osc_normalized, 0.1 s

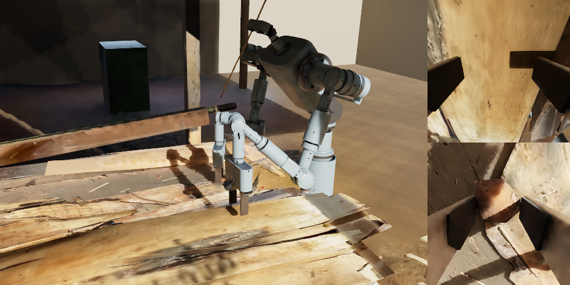R 329 -77 41, -1 0 -100, 48 88 -1, 54. L 445 416 160, -1 2 -100, 3 -100 -2, 88. Camera 1007 1670 906, -33 -88 -34, -94 35 0

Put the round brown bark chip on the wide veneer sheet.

[0.032, 0.051, 0.017, 0.000, 0.000, 0.000, -0.12, 0.000, 0.000, 0.000, 0.000, 0.000, 0.000, -1.00]
